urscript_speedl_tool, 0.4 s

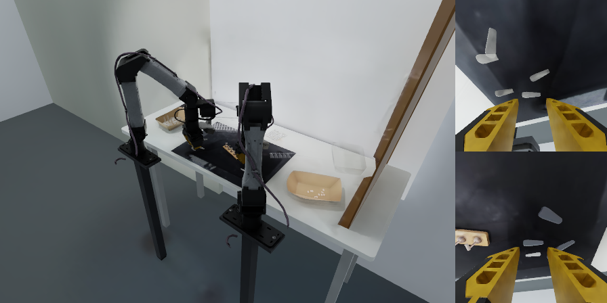R 78 753 965, 1 100 -4, 67 -3 -75, 39. L -157 751 1097, -2 100 1, 52 1 -86, 40. Camera 777, 0 58 81, 100 1 0

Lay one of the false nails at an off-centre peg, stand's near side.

speedl(in_tool([-0.001, 0.002, 0.001, 0.00, 0.00, 0.00]), a=5) # right
rq_move(149) # right
speedl(in_tool([0.000, 0.000, 0.000, 0.00, 0.00, 0.00]), a=5) # left
rq_move(148) # left
